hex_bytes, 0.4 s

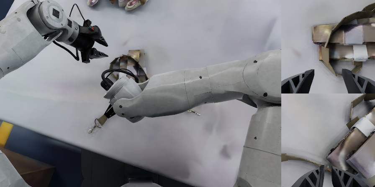R -65 767 166, -17 96 21, 67 -4 74, 9. L -130 750 351, 54 84 2, 1 2 -100, 37. Camera 869, 0 97 24, 100 0 0

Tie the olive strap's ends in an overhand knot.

7A77ED7DA89E7EC466CB9800800800800800800896
